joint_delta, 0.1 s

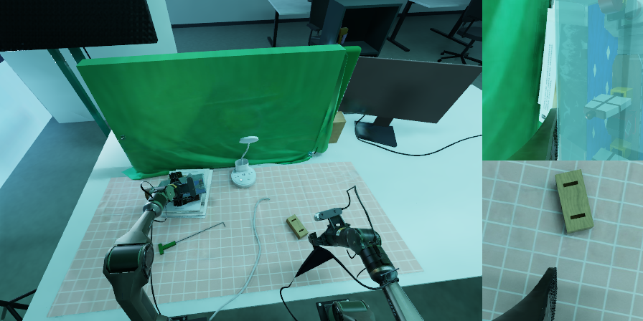R joints -3 59 -42 8 53 -18, 230 -282 160, 41 8 -91, 19 -98 0, 99. L joints -5 107 -80 -7 25 90, 512 269 127, 65 -10 -75, -76 -13 -64, 92. Camera -42 31 916, 66 -4 -75, -8 -100 -2

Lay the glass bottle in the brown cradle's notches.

R500500500500500500501 L512493499463456540487
